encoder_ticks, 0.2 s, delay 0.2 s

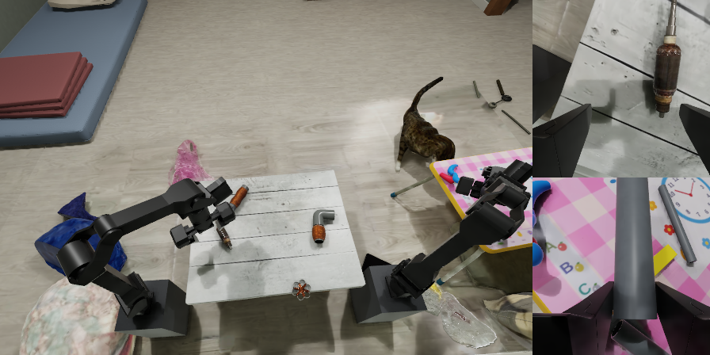R joints -54 105 66 -10 0 -23, 275 -785 73, 38 -53 -76, -58 -78 25, 26. L joints -50 92 70 -69 0 -78, 175 189 102, 0 1 -100, 46 -89 -1, 69. Camera -167 13 902, 56 -2 -83, -6 -100 -1
1428,3248,2796,1939,2045,1791,26,1478,3091,2844,1263,2044,1161,69

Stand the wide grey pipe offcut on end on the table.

1431,3233,2811,1913,2047,1786,0,1478,3091,2844,1263,2044,1161,70
